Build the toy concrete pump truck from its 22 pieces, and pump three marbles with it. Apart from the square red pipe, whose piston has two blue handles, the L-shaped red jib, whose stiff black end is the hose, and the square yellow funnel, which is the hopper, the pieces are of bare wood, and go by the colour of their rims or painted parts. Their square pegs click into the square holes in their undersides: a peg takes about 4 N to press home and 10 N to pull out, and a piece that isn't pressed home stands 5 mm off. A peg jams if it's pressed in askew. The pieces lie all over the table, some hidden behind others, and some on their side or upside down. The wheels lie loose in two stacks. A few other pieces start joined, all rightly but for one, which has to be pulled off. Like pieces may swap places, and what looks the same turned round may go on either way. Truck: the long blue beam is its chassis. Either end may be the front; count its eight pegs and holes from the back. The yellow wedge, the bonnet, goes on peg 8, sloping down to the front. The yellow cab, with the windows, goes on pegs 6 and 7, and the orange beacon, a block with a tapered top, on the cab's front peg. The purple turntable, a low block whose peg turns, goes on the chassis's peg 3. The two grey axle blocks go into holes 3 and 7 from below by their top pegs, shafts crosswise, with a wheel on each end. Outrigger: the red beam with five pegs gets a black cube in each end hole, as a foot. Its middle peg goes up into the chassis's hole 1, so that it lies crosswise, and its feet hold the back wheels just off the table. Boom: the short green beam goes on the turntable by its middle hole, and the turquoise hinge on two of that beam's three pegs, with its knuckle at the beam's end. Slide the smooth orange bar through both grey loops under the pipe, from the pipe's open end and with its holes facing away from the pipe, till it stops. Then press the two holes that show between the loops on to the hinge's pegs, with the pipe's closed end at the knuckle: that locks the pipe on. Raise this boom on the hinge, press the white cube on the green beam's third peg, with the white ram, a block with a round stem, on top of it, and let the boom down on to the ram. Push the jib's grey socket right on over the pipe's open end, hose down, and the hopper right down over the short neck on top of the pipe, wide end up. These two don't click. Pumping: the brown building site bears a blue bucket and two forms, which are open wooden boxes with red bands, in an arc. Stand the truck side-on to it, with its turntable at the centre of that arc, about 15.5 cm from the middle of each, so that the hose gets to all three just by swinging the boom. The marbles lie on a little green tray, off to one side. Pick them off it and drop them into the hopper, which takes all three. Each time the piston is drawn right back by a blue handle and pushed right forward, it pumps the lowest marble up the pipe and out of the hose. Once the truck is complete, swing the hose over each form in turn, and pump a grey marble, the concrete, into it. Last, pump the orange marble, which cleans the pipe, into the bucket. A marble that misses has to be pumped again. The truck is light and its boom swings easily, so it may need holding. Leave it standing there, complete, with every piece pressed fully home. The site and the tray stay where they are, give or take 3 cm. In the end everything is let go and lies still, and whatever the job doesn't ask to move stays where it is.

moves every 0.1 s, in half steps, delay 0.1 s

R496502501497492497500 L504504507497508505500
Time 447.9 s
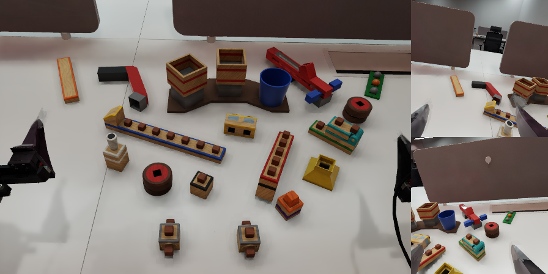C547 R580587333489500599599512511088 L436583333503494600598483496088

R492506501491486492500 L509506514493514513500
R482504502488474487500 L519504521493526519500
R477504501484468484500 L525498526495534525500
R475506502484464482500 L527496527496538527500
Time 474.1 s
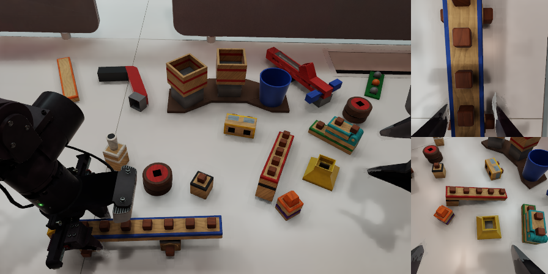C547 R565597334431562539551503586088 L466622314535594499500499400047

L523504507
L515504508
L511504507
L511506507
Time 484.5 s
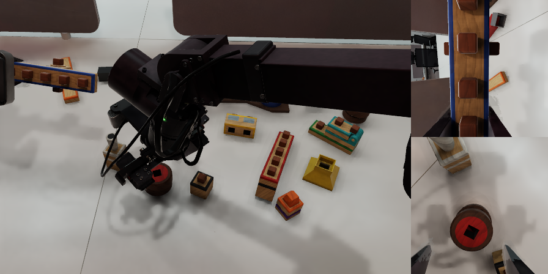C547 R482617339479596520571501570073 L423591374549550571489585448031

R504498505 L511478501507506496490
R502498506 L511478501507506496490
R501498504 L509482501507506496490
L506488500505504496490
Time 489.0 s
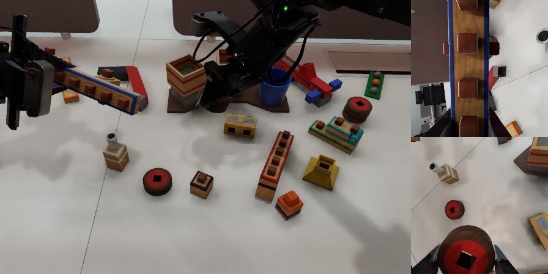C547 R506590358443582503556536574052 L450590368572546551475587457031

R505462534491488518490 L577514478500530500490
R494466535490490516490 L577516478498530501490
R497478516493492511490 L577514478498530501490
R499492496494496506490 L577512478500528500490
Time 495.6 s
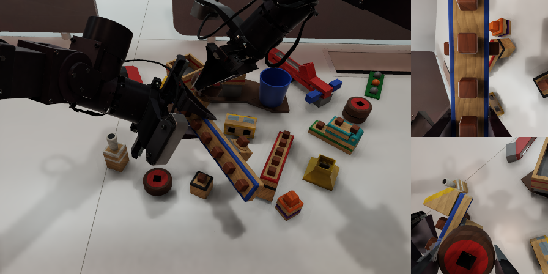C547 R501591364435576495547545576052 L504596347587548507455585473031

R491512490 L504494501503504497490
R489512491 L504494501503504497490
R491512490 L504492499503504497490
R491508490 L504490499503504495490
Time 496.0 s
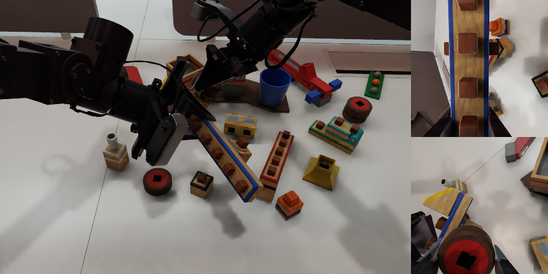C547 R501592364435576495547545576052 L504596347587548507455585473031

R491508490 L504490499503504495490
R491508490 L504490499
R491508490 L504492499
R491510490 L504492499
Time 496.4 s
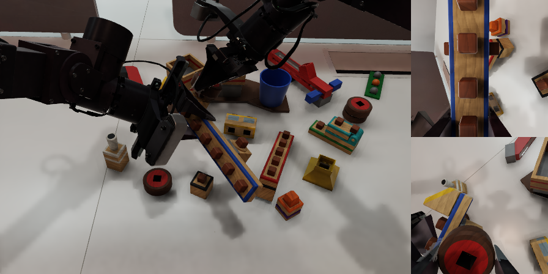C547 R501591364435576496547545576052 L503596347587548507455585474031

R491510490 L504492499
R491510490 L504494499
R491510490 L504494499
R491512490 L504494499
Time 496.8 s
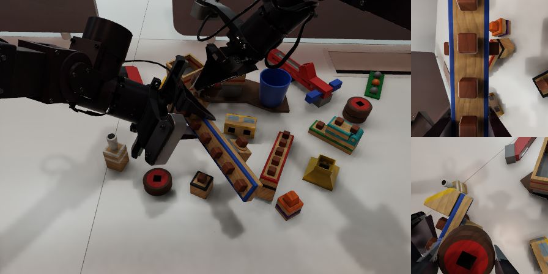C547 R501591364435576496547545576052 L504596347588547506456586474031

R491512490 L504496499
R490512488 L504496499
R490512488 L504496499
R490512488 L504496499
R492514488495498497490
R492516488495498497490
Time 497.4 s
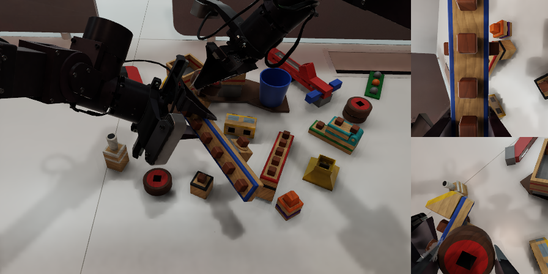C547 R501591364435576496547544576052 L504596346588547506456586475031

R494510489495498497490
R497504490495496497490
R502496493493496498490
R506494494493496498490 L496506499
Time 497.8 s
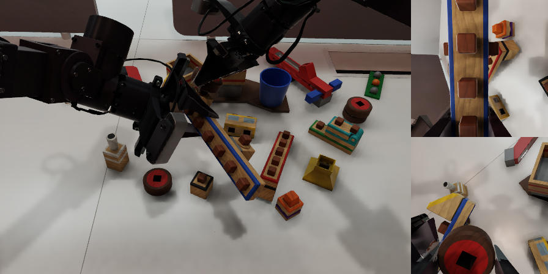C547 R501588365435576496547544577052 L505594347589545506458588477031

R513500488493498498490 L494510500495496506490
R516506484 L490516501494494508490
R518508484 L489516504494494508490
R516506484 L489516506496492508490
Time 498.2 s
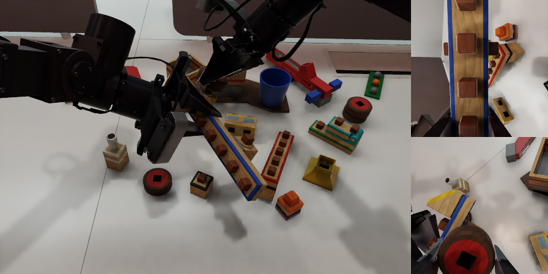C547 R504589363435576494547546576052 L506593346590544504458588478031

R514504485 L491514505496494508490
R512504486 L491514505498494507490
R513502488 L492514502497494505490
R510500491 L494512502497496503490
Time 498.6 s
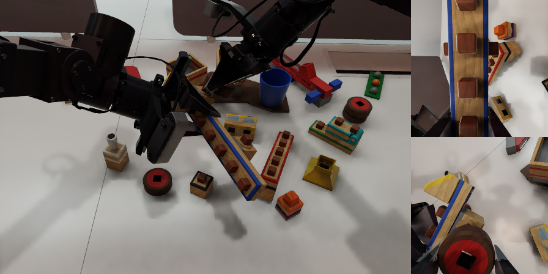C547 R507590361436577493547546575052 L505594346589545506457588478031

R505498494 L496510501
R501496497 L497508499
R499494498 L499508498
R499494498 L499508496
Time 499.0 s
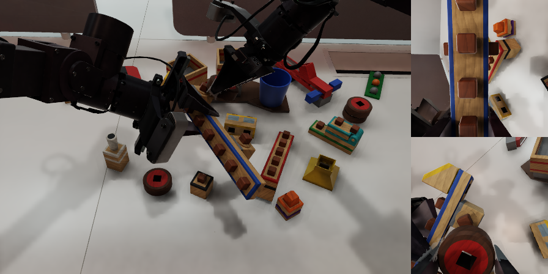C547 R508590360436577493547546575052 L505594347589546507457587477031

R499494498 L499506496
R499494498 L499504498
R497496499
hold
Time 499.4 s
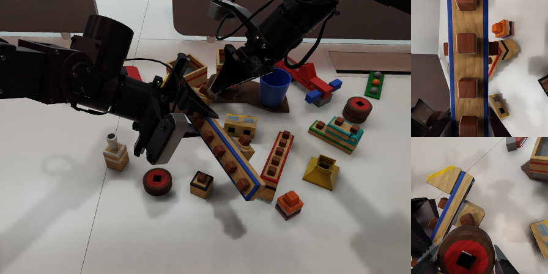C547 R508589360436577493547546575052 L505595346589546506456587477031

hold
hold
R496498501496508499490
R495498504492514496490
R491496505487526493490
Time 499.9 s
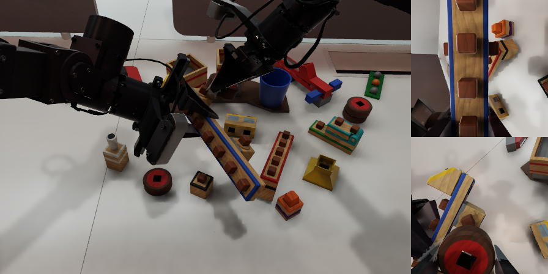C547 R507589360436576494549548573052 L505595346589546506456587476031

R490498509484532488490
R491498511481536487490
R493502513479538488490
R495508510479540486490
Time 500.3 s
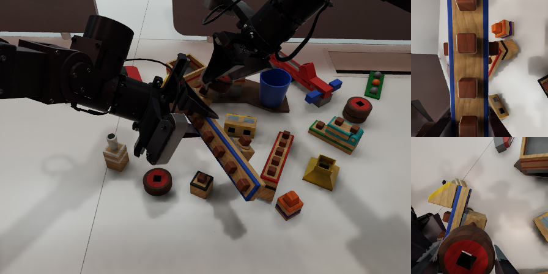C547 R505587362439579499565551557052 L505595346589546506456587476031

R495508510479538486490
R492508509479538486490
R494510508479538486490
R495514506484528488490
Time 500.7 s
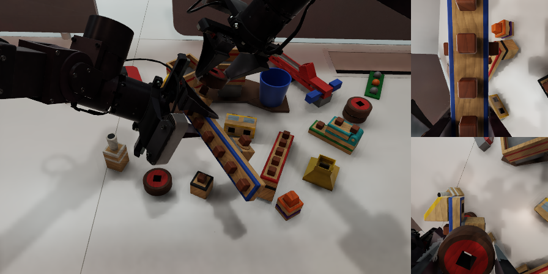C547 R502586363445583502579551534052 L505595346589546506456587476031

R497518503491518492490
R501516502496510495490
R501510504499504496490
R502502506
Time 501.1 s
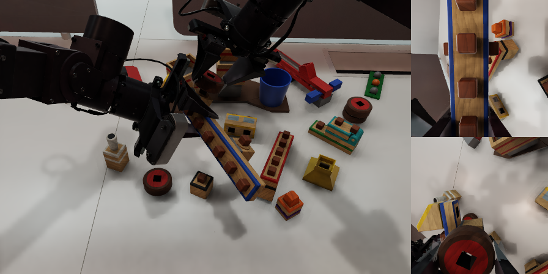C547 R502588363447585502582551527052 L505595346589546506456587476031

R503502503
R503506503
R503508503
R503506503
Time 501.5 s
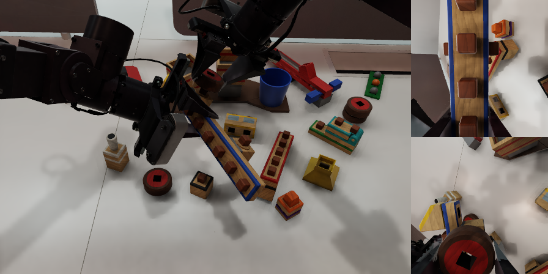C547 R502588364447585503582550527052 L505595346589546506456587476031

R503506501
R503504501
hold
hold
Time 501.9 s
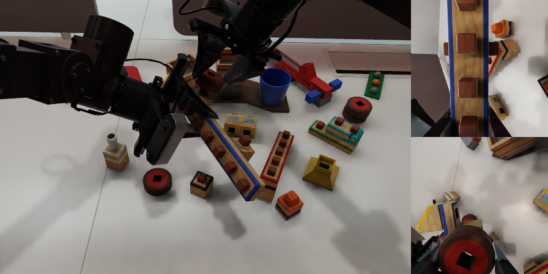C547 R502589364448585503583550526052 L505595346589546506456587476031

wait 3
R500502500
R498504501 L501500502
R498504501
R498504501 L503498501
hold
hold
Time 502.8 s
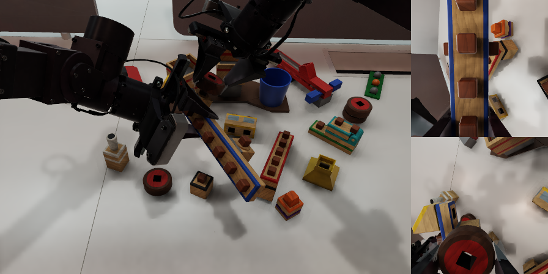C547 R502590364448586502583550526052 L505595346588546506456587476031

R497496503
R499498503
hold
hold
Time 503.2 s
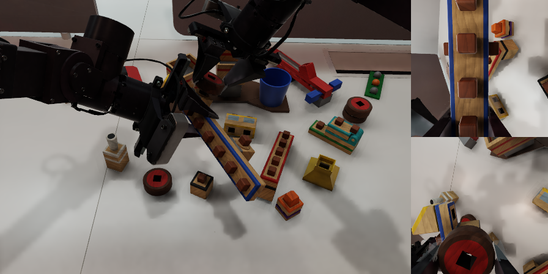C547 R502590364448585503583550526052 L505595347588546506456587476031

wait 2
R500498500
R498498501 L501500502
L501500504
R500500500
R499504498 L503500501
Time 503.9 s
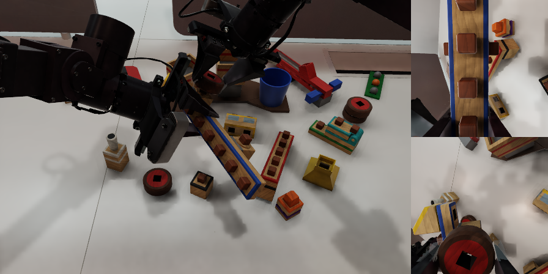C547 R502590364448585503583550527052 L505595347588546506456587476031

R498506501
R498506501 L501500504
R498504501
R497504499
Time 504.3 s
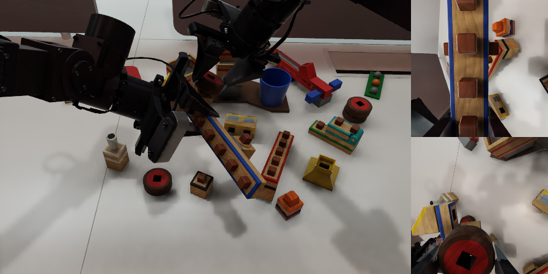C547 R502590364448585503583550527052 L505595347588546506456587476031

R499504498
hold
hold
hold
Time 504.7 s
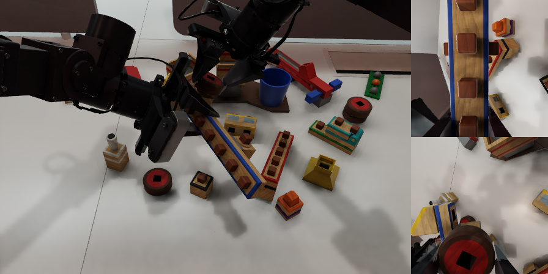C547 R502591364448585503583550527052 L505595347588546506456587476031

hold
R499502498 L503500501
R497504499
R498504501 L503500503
R498504501 L504498505
R498506501 L504498505
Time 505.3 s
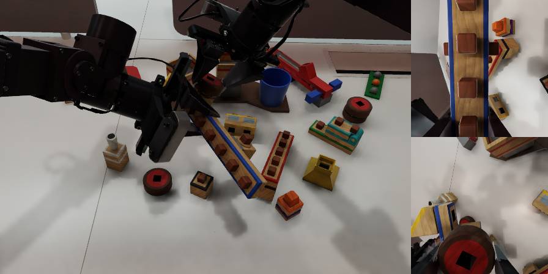C547 R502591365448585503583549526052 L505595348588546506456586475031

R497508499 L503498503
R497508497 L505496503
R497506497 L505494503
R497506497 L508492504
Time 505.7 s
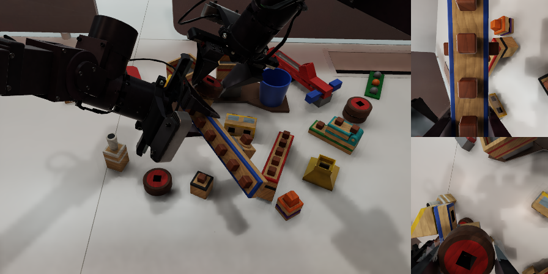C547 R502593365448585503583549526052 L505596348588547507456586474031

R497506497 L508490504
R497506497 L508488504
R496506495 L508486504505502496490
R496508495 L509486503505504496490
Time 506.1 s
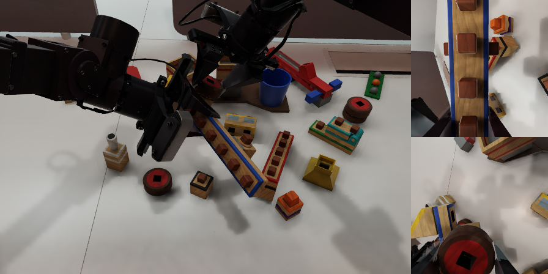C547 R502593366448585504583549526052 L505597349587548507455585473031

R496508495 L509486503505504496490
R496506493 L509486503507504496490
R496504493 L509484501507504496490
R496504493 L509482501506504494490
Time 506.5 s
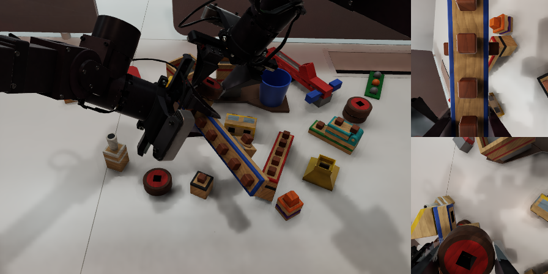C547 R502594366448585504583549526052 L506597349587549507455585472031

R496504493 L509482501506504494490
R495502491 L509482501506504494490
R496502493 L509484501506504494490
R496502493 L506486500507504496490
R496502493 L506486500507504496490
R496502493 L506486500505504496490
R496502493 L506486500505504496490
R496504493 L506488500505504496490
R495506491 L504490499503504497490
R495506491 L504492499
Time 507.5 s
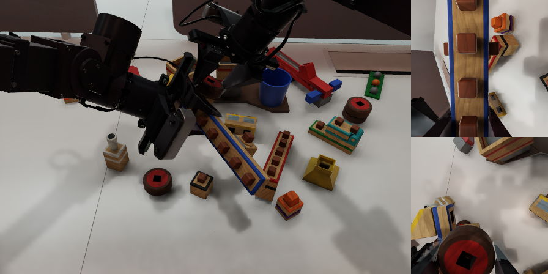C547 R502593366448585505583549527052 L506596349587548507455585474031

R493506492 L503494497
R493508492 L503494497
R493508492 L503494497
R493508492 L501496497
R493508492 L501496497
R493508492493498504490 L501496497
R493508492488496510490
